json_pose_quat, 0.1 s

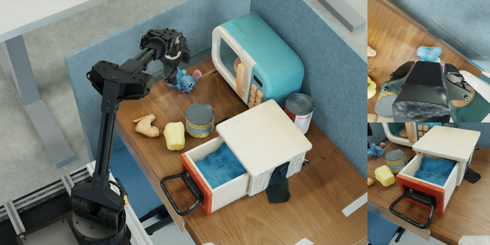R 324 271 76, 21 14 -97, 79 56 25, 51. Camera -142 -598 1175, 29 53 -80, 87 -48 0
{"arm": {"position": [0.324, 0.271, 0.076], "rotation": [0.064, 0.458, 0.880, 0.111], "gripper": 0.051}}

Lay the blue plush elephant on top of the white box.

{"arm": {"position": [0.327, 0.271, 0.069], "rotation": [0.062, 0.461, 0.878, 0.111]}}
